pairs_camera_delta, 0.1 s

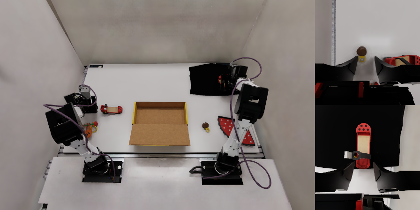R 453 -116 1134, 2 -16 99, 100 0 -2, 59. L -423 10 1085, 1 -31 95, 100 -1 -1, 59. Camera 946, -2 -54 -84

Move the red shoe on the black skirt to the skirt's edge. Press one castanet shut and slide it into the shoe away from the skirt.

R: position x=+0 y=+0 z=+0 grip=-11 | L: position x=-9 y=-12 z=+5 rotation rx=+1.9 ry=-1.4 rz=-0.4 grip=-1
